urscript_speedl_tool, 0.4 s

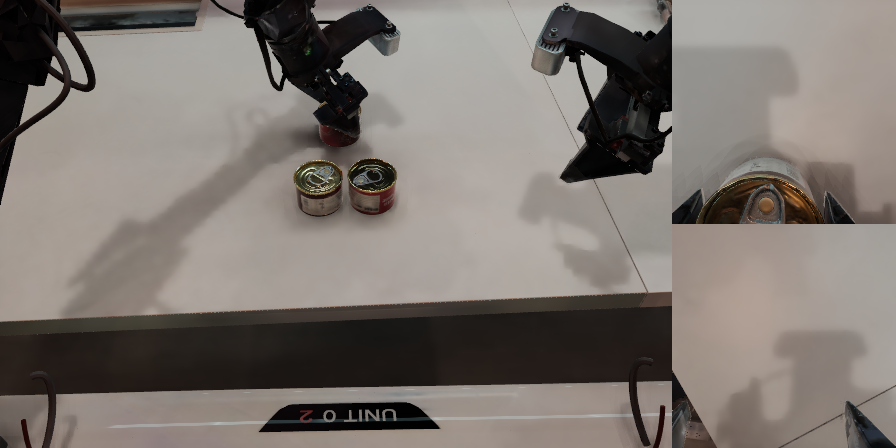R 219 365 430, -37 91 17, 44 1 90, 75. L -8 449 604, 37 91 17, 42 -1 -91, 57. Camera 479, -2 73 68, 100 3 0

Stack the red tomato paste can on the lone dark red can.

speedl(in_tool([0.000, 0.000, 0.000, 0.00, 0.00, 0.00]), a=5) # right
rq_move(35) # right
speedl(in_tool([0.008, -0.002, -0.006, 0.01, 0.03, 0.01]), a=5) # left
rq_move(36) # left
